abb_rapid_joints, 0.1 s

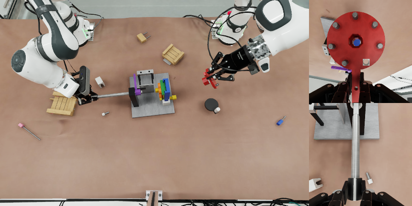R joints 11 9 8 -126 26 136 -97, 514 -291 176, -4 33 -94, 99 12 0, 26. L joints -14 -12 -4 -139 -63 133 -84, 471 253 303, 13 -71 -69, 95 29 -12, 17. Camera 827 30 932, -34 -2 -94, 0 100 -2
T_ROB_R: MoveAbsJ [10.9,9.0,7.7,-126.1,25.9,136.2,-96.7], vmax, fine, tool0;
T_ROB_R: g_MoveTo 26.4;
T_ROB_L: MoveAbsJ [-14.4,-11.6,-3.8,-139.5,-63.0,133.3,-84.1], vmax, fine, tool0;
T_ROB_L: g_MoveTo 16.8;

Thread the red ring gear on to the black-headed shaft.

T_ROB_R: g_MoveTo 0.0;
T_ROB_L: MoveAbsJ [-17.2,-10.2,-4.6,-137.2,-73.6,133.7,-76.4], vmax, fine, tool0;
T_ROB_L: g_MoveTo 0.0;
